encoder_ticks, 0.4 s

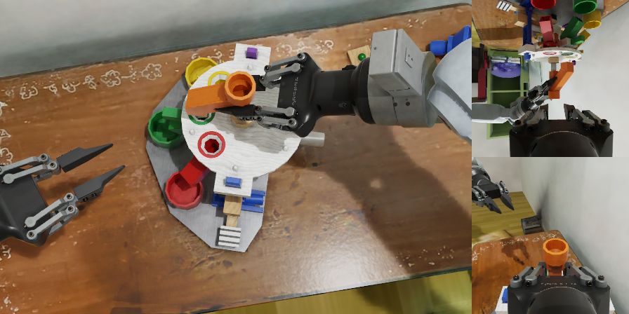R joints -7 46 -34 88 46 -22 -48, 532 20 211, 12 86 -50, 99 -14 0, 25. L joints 28 -4 35 -113 109 17 -29, 445 145 264, 50 -85 -14, 86 51 0, 27. Camera 308 -7 864, 23 2 -97, 0 -100 -2
1967,2568,1657,3053,2569,1793,1507,25,2361,2007,2449,763,3290,2242,1718,27

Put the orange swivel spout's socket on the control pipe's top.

1975,2565,1642,3050,2575,1799,1515,0,2361,2007,2449,763,3290,2242,1718,28
